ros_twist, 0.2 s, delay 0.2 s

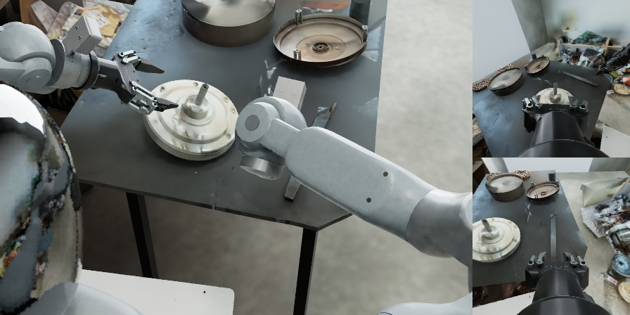R 611 -82 99, 55 -1 -84, -1 -100 0, 50. L 650 173 161, 61 -50 -61, -73 -66 -19, 80. Camera -163 -261 1033, 61 23 -76, 34 -94 -1

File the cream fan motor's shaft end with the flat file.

right_twist: {linear: {x: 0.002, y: 0.001, z: 0.007}, angular: {x: 0.00, y: 0.00, z: 0.00}}
right_gripper: {position: 0.051}
left_twist: {linear: {x: -0.001, y: 0.001, z: 0.008}, angular: {x: 0.00, y: 0.00, z: 0.00}}
left_gripper: {position: 0.081}
